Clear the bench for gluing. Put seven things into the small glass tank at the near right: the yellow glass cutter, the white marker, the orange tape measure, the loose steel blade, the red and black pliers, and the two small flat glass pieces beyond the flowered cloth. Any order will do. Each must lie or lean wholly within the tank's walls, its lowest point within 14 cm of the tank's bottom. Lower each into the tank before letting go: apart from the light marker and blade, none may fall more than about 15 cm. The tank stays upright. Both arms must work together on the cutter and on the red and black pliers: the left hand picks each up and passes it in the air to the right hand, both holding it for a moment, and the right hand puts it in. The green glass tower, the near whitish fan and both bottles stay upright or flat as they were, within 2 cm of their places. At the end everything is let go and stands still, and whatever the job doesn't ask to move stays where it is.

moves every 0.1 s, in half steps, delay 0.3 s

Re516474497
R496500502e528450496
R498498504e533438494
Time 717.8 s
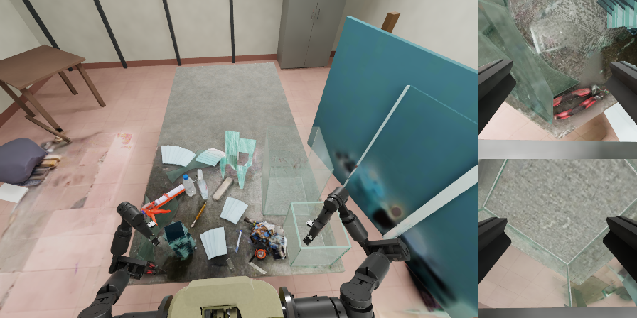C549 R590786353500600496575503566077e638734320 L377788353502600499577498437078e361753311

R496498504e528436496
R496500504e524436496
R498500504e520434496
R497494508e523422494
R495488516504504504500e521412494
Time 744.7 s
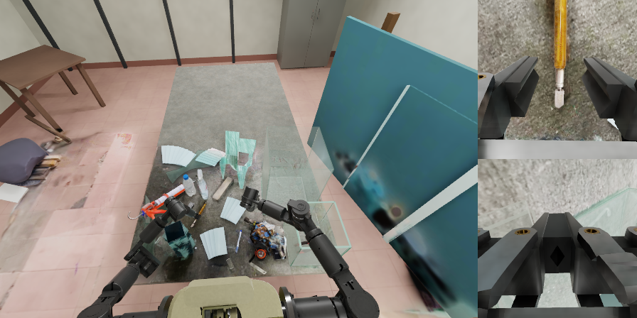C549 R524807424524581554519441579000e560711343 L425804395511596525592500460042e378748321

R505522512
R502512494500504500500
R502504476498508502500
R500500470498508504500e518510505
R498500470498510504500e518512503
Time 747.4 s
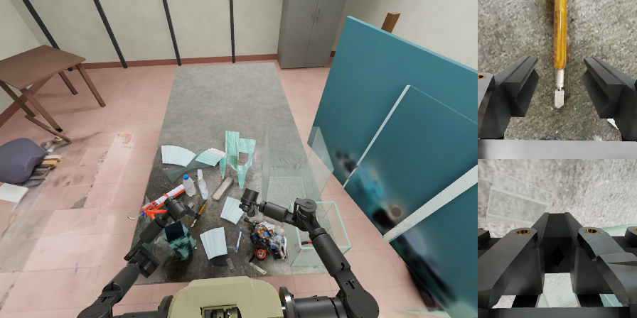C549 R520807408521587544478460589000e564712344 L425804395511596525592500460042e378748321

R490494471478442476527
R490494471478442476536
R490492473478442474524
R490494477483454481515
R491496483487466487505e492504497
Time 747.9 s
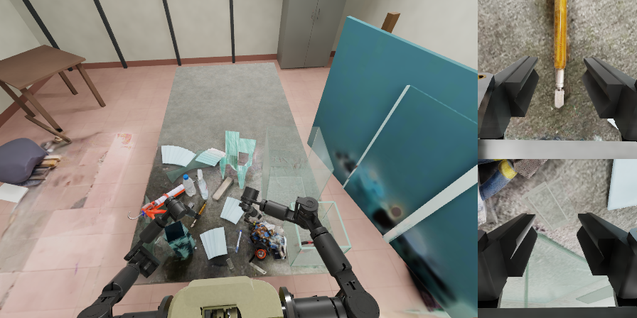C549 R518805401519591537425489565041e565709345 L425804395511596525592500460042e378748321

R497498492492482493500
hold
hold
hold
R506520504
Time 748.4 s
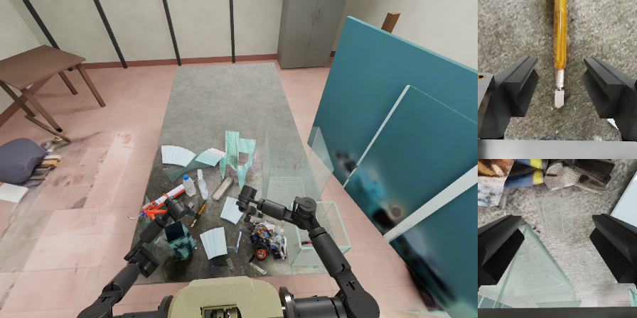C549 R516804397520593532408507538059e562708344 L425804395511596525592500460042e378748321

R511540511502502502500
R511546513
R511544513
R507536511
R505530508
R502516506500500500462
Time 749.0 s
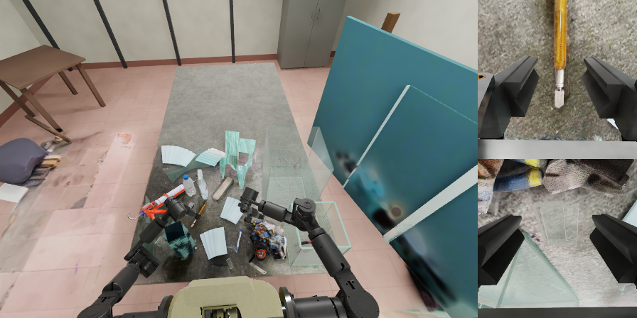C549 R518811399519593532408505539059e563712344 L425804395511596525592500460042e378748321

R500504502500500500462
R500500500500500500470
R500500500500500500485
R500500500500500500485
R500500500500500500485
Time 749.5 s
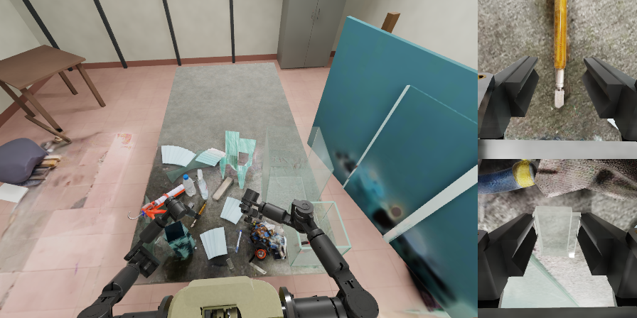C549 R518816401519593532408505539036e562715344 L425804395511596525592500460042e378748321

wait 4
R500470498
R500442498
R497404488498500502490
R494382471494500504490
R493372463494498506490
R493372457494498506490
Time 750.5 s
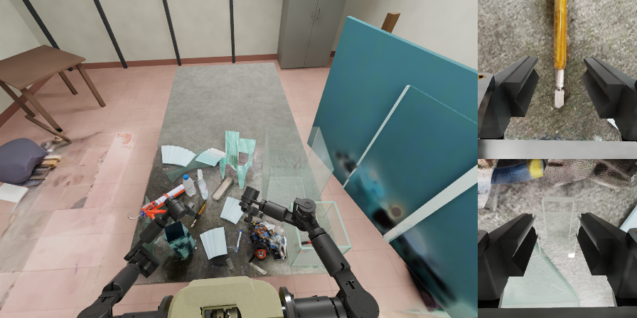C549 R519808399519593532408506539036e564710344 L425804395511596525592500460042e378748321

R497370456492498505490
R499370456490500505490
R513374455490500505490
R526378454490498505490
R553386456489498507490
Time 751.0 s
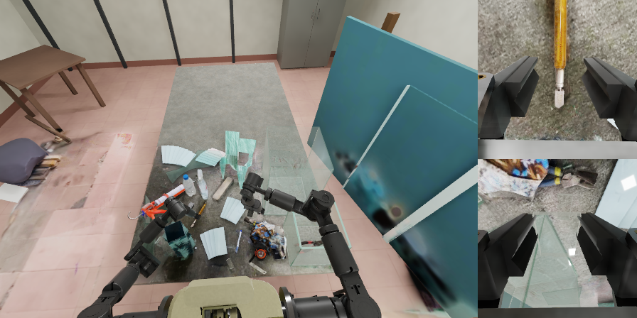C549 R517775388515596525408505538036e572692346 L425804395511596525592500460042e378748321

R573396457489498507490
R599418463487500507490
R611436466487500507490
R624458475489500507490
R632476480489500507490
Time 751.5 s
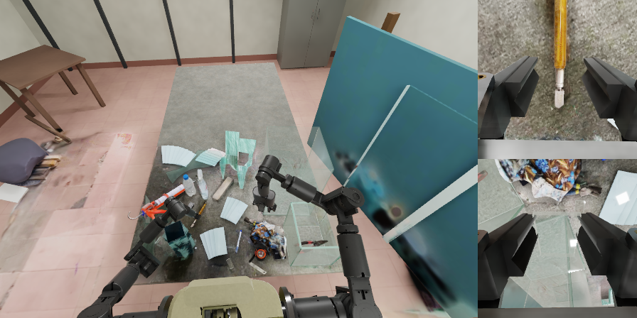C549 R530746376509599515407503536036e587677344 L425804395511596525592500460042e378748321

R636486484490500505490
R635496486492500505490
R629522488492500505490
R623544487490500505490
R583586492494502504490
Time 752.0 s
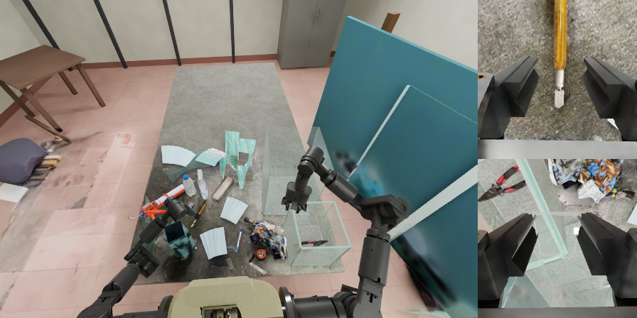C549 R563738370503600504406502534036e617677337 L425804395511596525592500460042e378748321

R544618495
R518632497
R506634498
R502636498
R500636498
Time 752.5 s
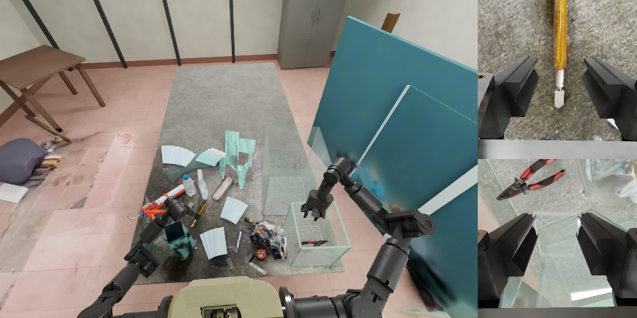C549 R585757368500600500406500534036e637688327 L425804395511596525592500460042e378748321

R500634498
R500632498
R502612496
R500594498
R500566500
